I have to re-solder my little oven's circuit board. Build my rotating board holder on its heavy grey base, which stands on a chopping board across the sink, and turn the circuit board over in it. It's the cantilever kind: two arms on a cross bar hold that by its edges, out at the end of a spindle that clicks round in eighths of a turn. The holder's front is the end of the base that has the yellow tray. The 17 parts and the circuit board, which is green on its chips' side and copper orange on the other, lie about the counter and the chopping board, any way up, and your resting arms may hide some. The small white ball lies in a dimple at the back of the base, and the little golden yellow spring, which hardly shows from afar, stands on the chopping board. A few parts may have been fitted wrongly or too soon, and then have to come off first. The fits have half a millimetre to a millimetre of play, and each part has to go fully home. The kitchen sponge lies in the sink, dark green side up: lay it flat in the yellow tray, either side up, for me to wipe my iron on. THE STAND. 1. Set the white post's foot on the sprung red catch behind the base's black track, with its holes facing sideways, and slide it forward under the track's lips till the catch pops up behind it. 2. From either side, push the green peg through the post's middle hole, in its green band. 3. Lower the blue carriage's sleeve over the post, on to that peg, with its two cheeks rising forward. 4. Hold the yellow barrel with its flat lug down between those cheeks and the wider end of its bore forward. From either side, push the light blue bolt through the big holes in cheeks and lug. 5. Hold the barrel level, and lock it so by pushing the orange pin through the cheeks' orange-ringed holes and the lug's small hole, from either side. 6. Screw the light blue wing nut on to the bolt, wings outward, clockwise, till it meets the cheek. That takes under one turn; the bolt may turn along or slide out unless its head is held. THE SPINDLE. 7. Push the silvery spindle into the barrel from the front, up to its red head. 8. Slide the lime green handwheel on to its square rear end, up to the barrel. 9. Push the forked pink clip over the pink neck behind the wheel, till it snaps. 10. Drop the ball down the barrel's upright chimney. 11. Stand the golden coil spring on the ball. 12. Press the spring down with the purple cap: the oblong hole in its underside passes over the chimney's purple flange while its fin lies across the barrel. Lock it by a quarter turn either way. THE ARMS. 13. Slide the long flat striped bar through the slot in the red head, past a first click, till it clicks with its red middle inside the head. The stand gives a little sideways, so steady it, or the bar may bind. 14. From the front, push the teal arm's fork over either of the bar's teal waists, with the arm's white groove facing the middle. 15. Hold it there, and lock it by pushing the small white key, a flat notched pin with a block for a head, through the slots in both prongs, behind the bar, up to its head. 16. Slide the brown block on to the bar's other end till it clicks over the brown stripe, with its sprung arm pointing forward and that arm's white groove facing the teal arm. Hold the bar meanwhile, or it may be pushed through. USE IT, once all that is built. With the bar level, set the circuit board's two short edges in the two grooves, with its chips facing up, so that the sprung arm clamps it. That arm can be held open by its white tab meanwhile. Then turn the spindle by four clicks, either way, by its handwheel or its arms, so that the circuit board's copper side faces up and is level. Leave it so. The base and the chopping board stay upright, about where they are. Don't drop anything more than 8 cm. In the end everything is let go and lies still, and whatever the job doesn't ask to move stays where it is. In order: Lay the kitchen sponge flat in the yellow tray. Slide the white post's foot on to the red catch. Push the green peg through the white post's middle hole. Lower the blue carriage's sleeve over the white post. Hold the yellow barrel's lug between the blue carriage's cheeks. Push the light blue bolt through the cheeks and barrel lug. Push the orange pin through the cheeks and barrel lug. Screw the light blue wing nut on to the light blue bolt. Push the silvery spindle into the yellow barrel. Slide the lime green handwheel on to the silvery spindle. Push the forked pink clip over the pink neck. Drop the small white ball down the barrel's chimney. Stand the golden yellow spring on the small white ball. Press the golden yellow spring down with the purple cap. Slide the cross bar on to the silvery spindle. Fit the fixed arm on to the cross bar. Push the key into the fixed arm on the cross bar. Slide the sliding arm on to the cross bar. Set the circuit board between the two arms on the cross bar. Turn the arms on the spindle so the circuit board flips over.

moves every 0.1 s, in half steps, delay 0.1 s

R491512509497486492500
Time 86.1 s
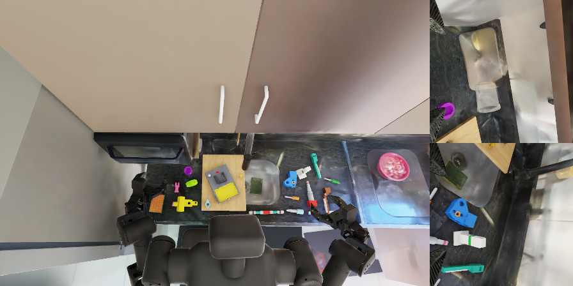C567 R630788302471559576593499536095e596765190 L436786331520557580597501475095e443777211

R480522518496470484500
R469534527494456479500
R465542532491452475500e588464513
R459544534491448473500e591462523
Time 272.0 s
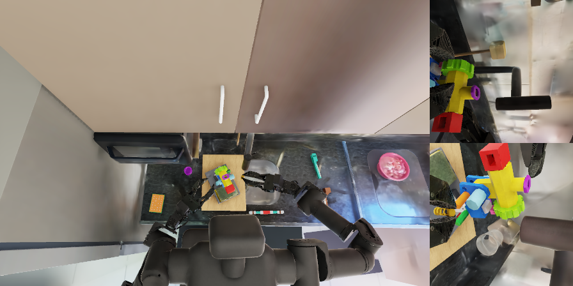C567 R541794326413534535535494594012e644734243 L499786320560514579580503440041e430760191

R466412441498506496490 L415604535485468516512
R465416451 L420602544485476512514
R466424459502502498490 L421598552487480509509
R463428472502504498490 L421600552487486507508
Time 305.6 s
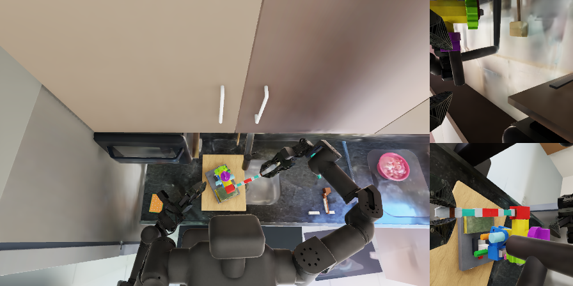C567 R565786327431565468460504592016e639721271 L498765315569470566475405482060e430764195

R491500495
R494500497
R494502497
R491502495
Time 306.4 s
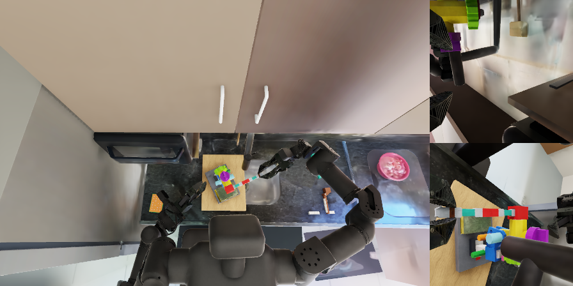C567 R562786326431565468461504592016e639721271 L498765315569470566475405482060e430764195

R489500495
R489500495
R489500495
R489500495
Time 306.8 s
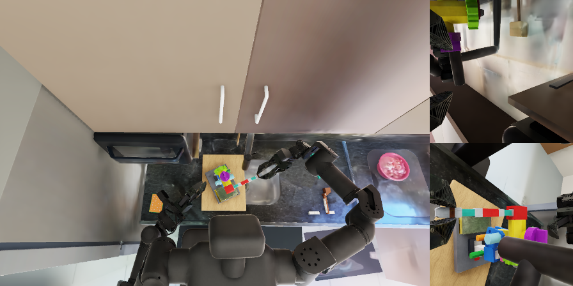C567 R561787325432565468461504592016e639721271 L498765315569470566475405482060e430764195

R489500495
R489500495
R489500495
R489500495
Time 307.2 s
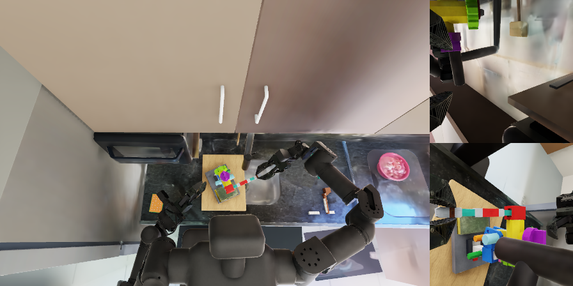C567 R559787325431565468461504592016e639721271 L498765315569470566475405482060e430764195

R489500495
R489500493
R489500493
R489500493
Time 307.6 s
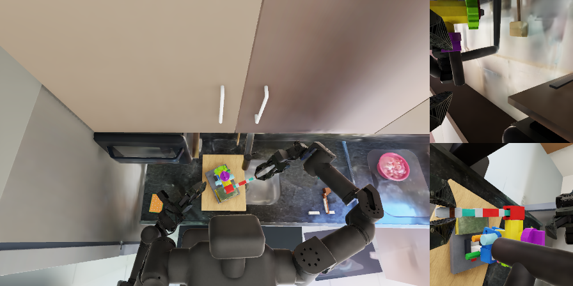C567 R558787324431565468461504592016e639721271 L498765315569470566475405482060e430764195

R489500495
R489500495
R489500493
R487500493
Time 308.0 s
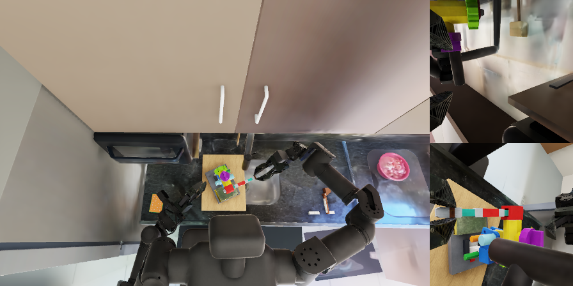C567 R557787324431565468461504592016e639721271 L498765315569470566475405482060e430764195

R487500493
R489500493
R489500493
R489500495
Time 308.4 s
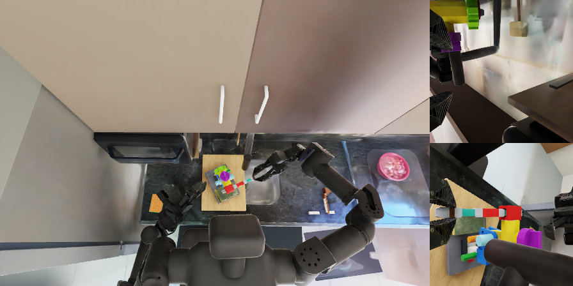C567 R555787323431565468461504592016e639721271 L498765315569470566475405482060e430764195

R489500495
R487500493
R487500493
R489500493
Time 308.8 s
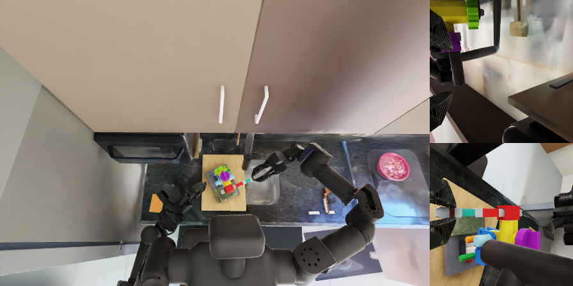C567 R554787322431565468461504592016e639721271 L498765315569470566475405482060e430764195

R487500493
R487500493
R487500493
R489498495
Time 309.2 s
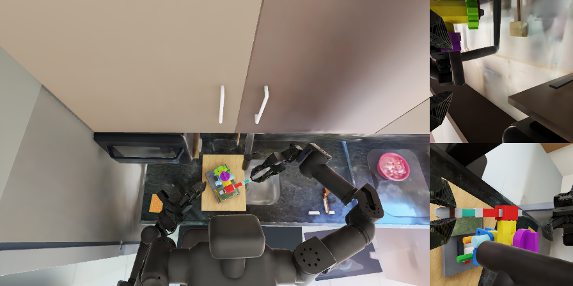C567 R552787322431565468461504592016e639721271 L498765315569470566475405482060e430764195

R489498493
R487500493
R487500493
R487500493
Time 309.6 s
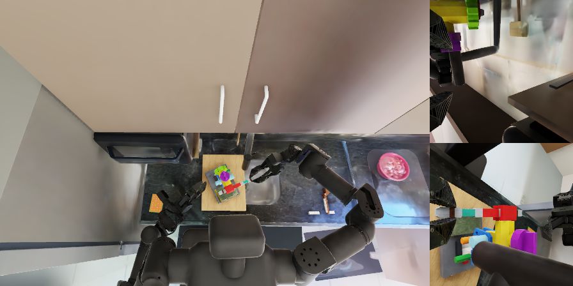C567 R551787321431565468461504592016e639721271 L498765315569470566475405482060e430764195

R487500493
R487500493
R487500493
R487500493
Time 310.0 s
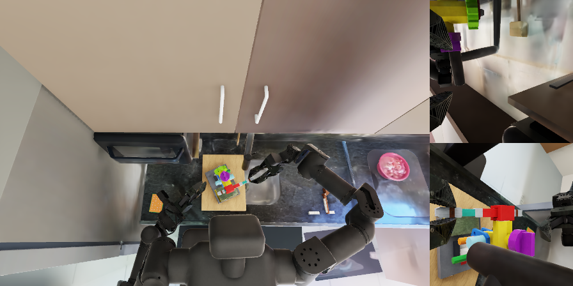C567 R550787320431565468461504592016e639721271 L498765315569470566475405482060e430764195

R487500493
R489500493
R489498493e498512500
R489498493e498512500
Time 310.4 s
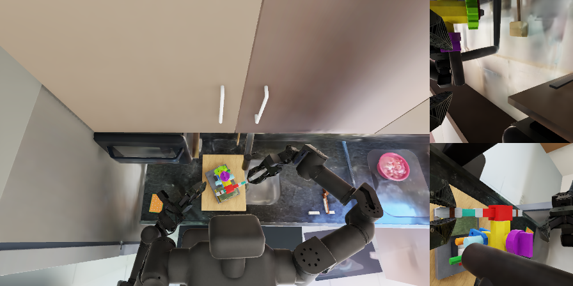C567 R548787320432566468461504592016e639721271 L498765315569470566475405482060e430764195

R485500493
R485500491
R487500493
R489500493
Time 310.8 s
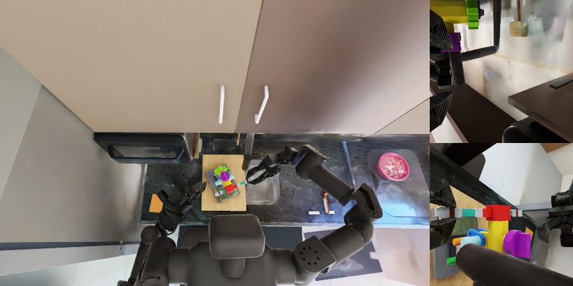C567 R547787319432566468461504592016e638722271 L498765315569470566475405482060e430764195

R487500493
R487500491
R487500491
R487500493
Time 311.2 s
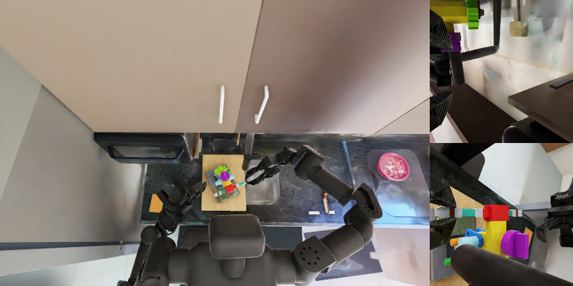C567 R545787319432566468461504592016e638722271 L498765315569470566475405482060e430764195

R487500493
R487500491
R487500491
R487500491
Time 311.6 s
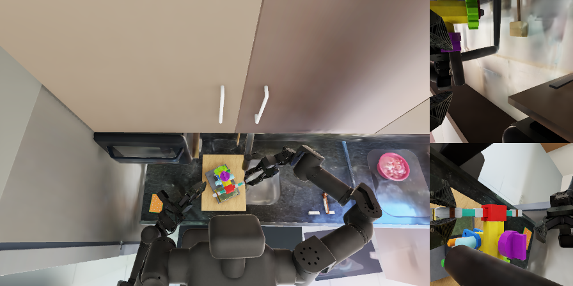C567 R544787318432566468461504592016e638722272 L498765315569470566475405482060e430764195

R487500493
R491500495
R493500495
R495500494
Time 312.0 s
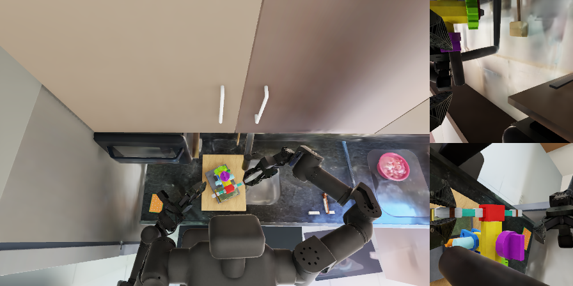C567 R543787317432566468461504592016e638722272 L498765315569470566475405482060e430764195

R495500494
R496500496
R496500496
R498500496
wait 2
R496500498
R494500497
R494500497
hold
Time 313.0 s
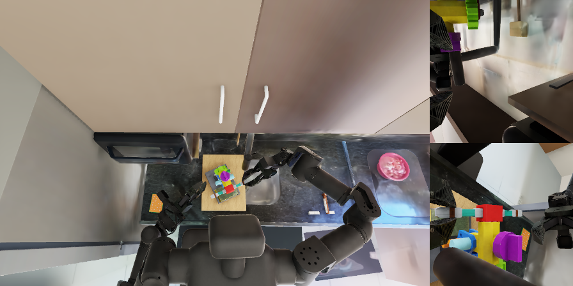C567 R542787317431565468461504592016e638722272 L498765315569470566475405482060e430764195

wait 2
R498500500500498500514
R498500500500498500510
R500500500500500500508
R504502504
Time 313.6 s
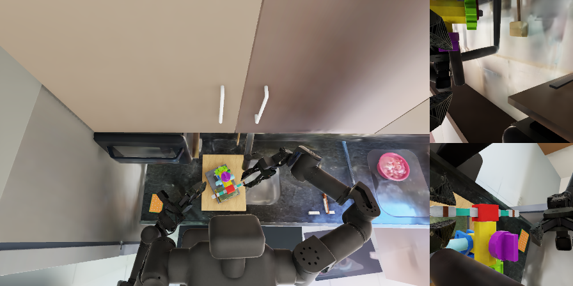C567 R541787316431565467460504591024e638723273 L498765315569470566475405482060e430764195

R504502504
R504500502
R502500502
hold
hold
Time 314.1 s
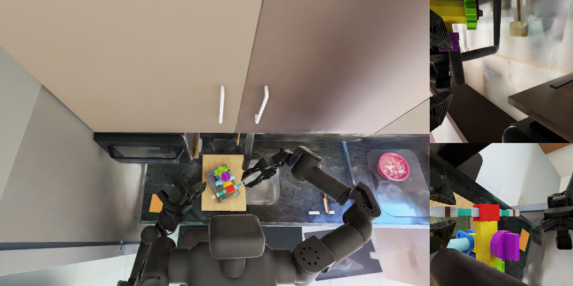C567 R541787316431565467460504592024e638722272 L498765315569470566475405482060e430764195

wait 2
R517494506
R531486513
R549480523
R553476527
R573496525514494497500
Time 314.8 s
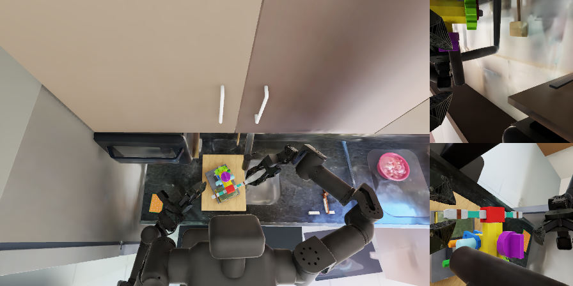C567 R548784319432565466460505591024e639721271 L498765315569470566475405482060e430764195

R588514517525486491500
R608540511535482486500
R615554507541478484500
R621564506542476482500e518506458
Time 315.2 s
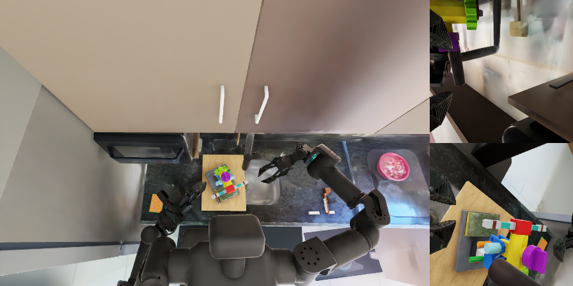C567 R569790322442578475446486583024e642719265 L498765315569470566475405482060e430764195

R619564508542476480500e516506460
R618566510540478478500
R618564510538478476500
R616560516538476476500
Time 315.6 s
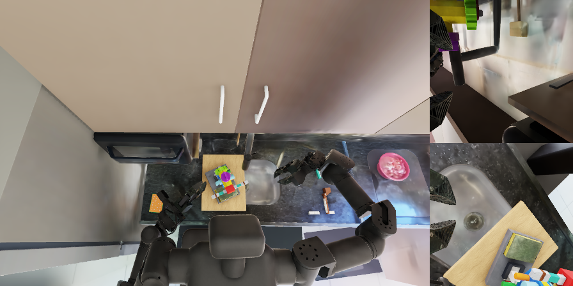C567 R593803325459591493429473565024e645719258 L498765315569470566475405482060e430764195

R616558518538474474500
R618556518537474472500
R619552520535472472500
R619550520531470473500
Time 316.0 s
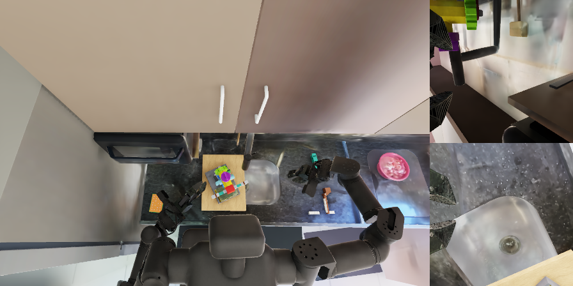C567 R617815331477596513412473540024e647717254 L498765315569470566475405482060e430764195

R617546522529468471500
R617542520525466471500
R619538522523464474500
R621534522522462476500
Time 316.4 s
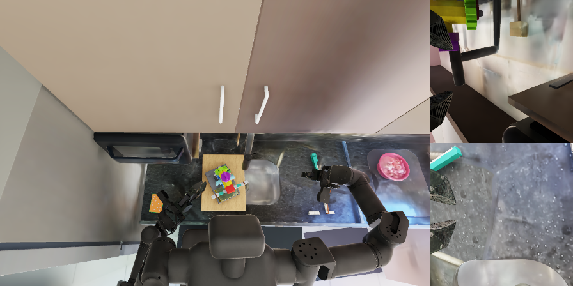C567 R641823337490595530402486511024e648716251 L498765315569470566475405482060e430764195

R623530520520460476500e501516488
R600522512512468481500e499518492
R572522501507476487500
R532514499501488494500
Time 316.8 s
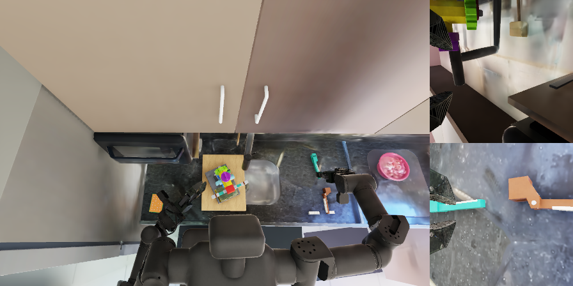C567 R661827341495592539401500485024e648718250 L498765315569470566475405482060e430764195

R512506495
R498502498
R498500500
hold
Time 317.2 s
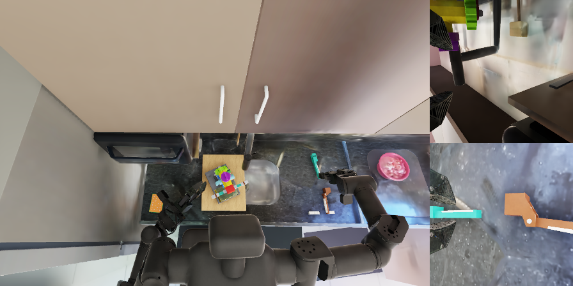C567 R663827340496592538401502485024e647720251 L498765315569470566475405482060e430764195

R497522510
R494546521
R490550521500498502500
R491544515
R499534510
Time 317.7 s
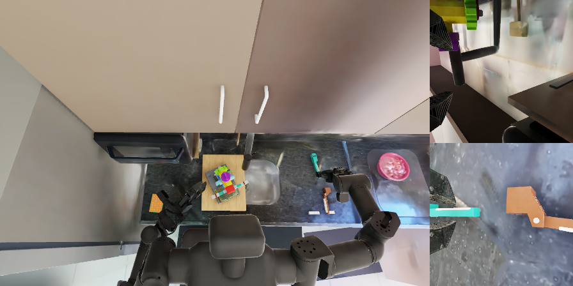C567 R662834344495592539401501484024e645724255 L498765315569470566475405482060e430764195

R497530508
R498518504
R498508500
R502502498500500500476
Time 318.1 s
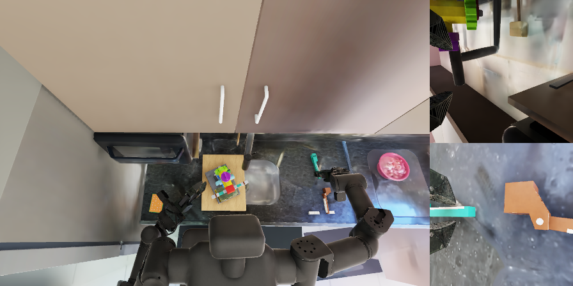C567 R661839346495592539401501484024e643728257 L498765315569470566475405482060e430764195

R502502498500500500476
R502502498500500500484
R502502498500500500488
R502502498498500500488
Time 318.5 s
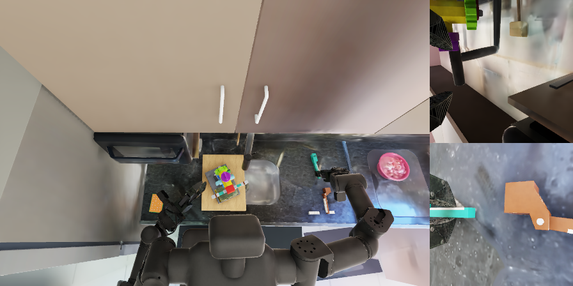C567 R661839346495592539401501484014e643728257 L498765315569470566475405482060e430764195

R502502498498500500488
hold
hold
hold
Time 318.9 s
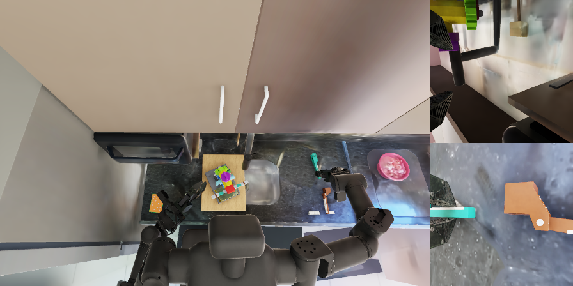C567 R662839346494592538401500484014e643727257 L498765315569470566475405482060e430763194

hold
R500486498 L507512465491494507493
R500470498 L513522430482490516493
R485452493 L522540399470494521485
R471440493502498502490 L527550393464500524488
R439444476498492504490 L539572404464514526482
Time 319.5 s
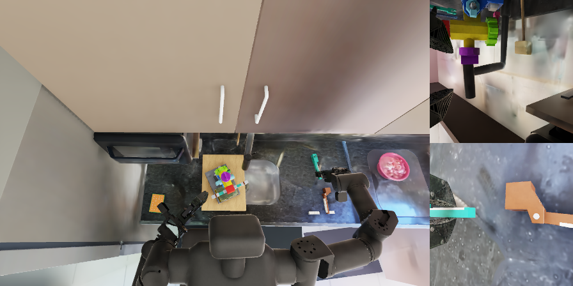C567 R658832343494593537401500484014e646723254 L502772298569492572490401499047e432751180

R418452460496492504490 L546586419466524525487
R394460448497490506490 L552598434468526525488
R387468439495488507490 L558600440470524525493e474512523
R383470435492488505490 L546580455478516518500e487514515
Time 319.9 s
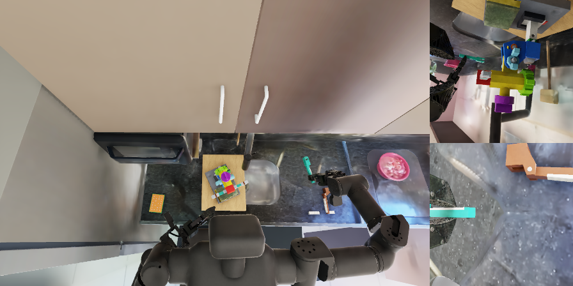C567 R639825333489594533403496478014e649715247 L512792284579522558511403522032e429744177

R381470438493488507490 L533556467485508512500
R381470440495488507490 L517528484493502507500
R383470437495488507490 L508506497
R379470436493488507490
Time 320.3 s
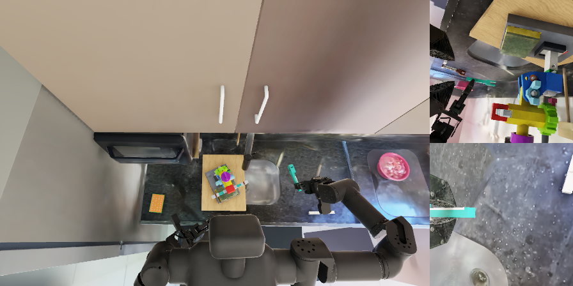C567 R615820320483595527405491471014e650710243 L516799280579531553518406528031e429746178

R379470438493488507490
R378470442495488509490
R380470442495488509490
R377470440495488507490
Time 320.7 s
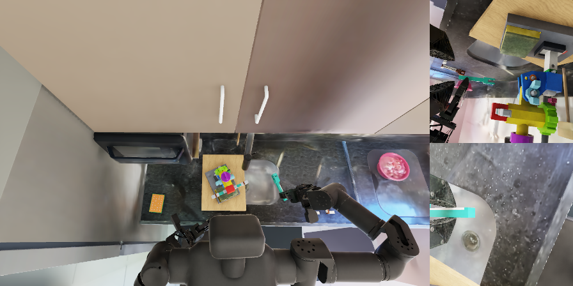C567 R592815307478595520407486465014e650710243 L516799280579531553517406528031e429746178

R373470440495486507490
R371470441495486509490
R373470440495488511490
R371470439495488511490e481572532
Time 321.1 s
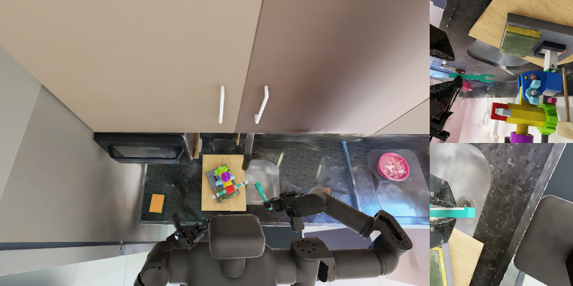C567 R569810295473595514411481459014e648717247 L516799280579530553517406528031e429746178

R371470437493486509490e472592537
R366474427489488511490
R366472429491488511490
R381474440493488511490
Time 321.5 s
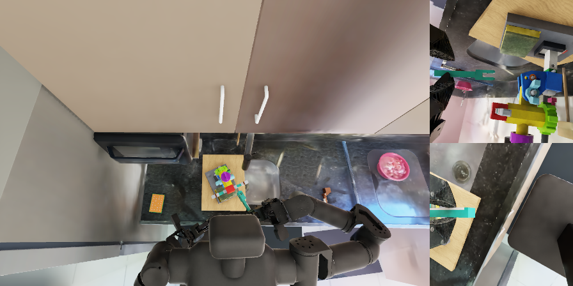C567 R545805282469595507415476454014e642733255 L516799280579530553517406528031e429746178

R394474448495488511490
R428480467497492506490
R451484477496496504490e465544514
R477492492e482524502
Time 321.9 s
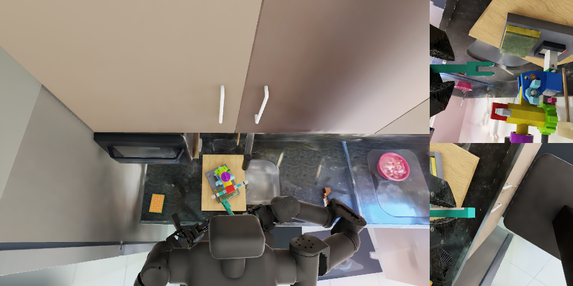C567 R532802275466594503418472450014e634744261 L516799280579530553517406528031e429746178

R487496495
R496498500
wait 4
L521512510
L542522520498500500500
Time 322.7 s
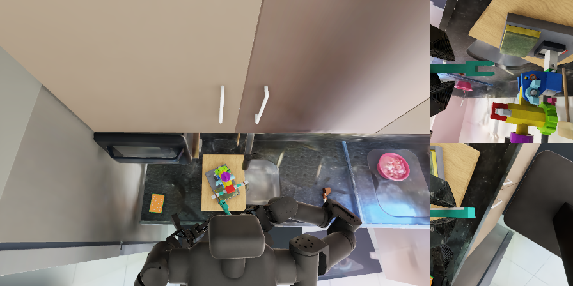C567 R529802274465594502419471450014e632747262 L517800280579531553518406528031e430748179

L544518522
L536510522
L517506512
L507502505
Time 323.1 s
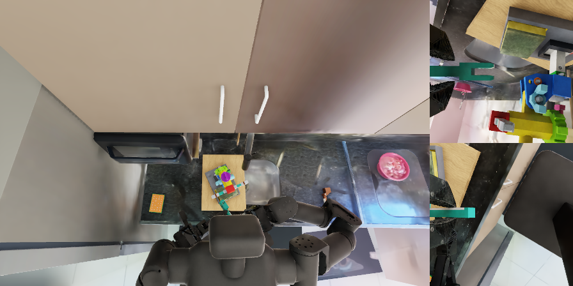C567 R529801274465594502419470450014e632747262 L524803284579531553518406529031e434754181

L500502500500500500469
L500502500500500500469
L500502500500500500478
L500500500500500500485
